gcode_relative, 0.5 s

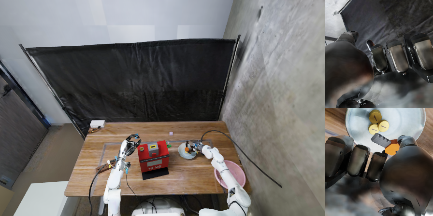R 626 -280 94, 4 46 -89, -100 6 -1, 32, tips 3 -137 244, 3 -178 244, 13 -140 144, 30 -147 140, 45 -146 122. L 496 104 480, 45 -88 13, 88 42 -22, 21, tips -38 142 237, -38 171 236, -17 145 148, 0 151 137, 18 158 128. Camera -85 -9 1340, 71 -4 -71, -5 -100 1

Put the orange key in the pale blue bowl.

T1 G91 G1 X-0.1 Y-0.3 Z-31.8 A0.0 B0.1 C0.2 S0.0
T2 G91 G1 X0.0 Y0.0 Z0.0 A0.0 B0.0 C0.0 S23.9
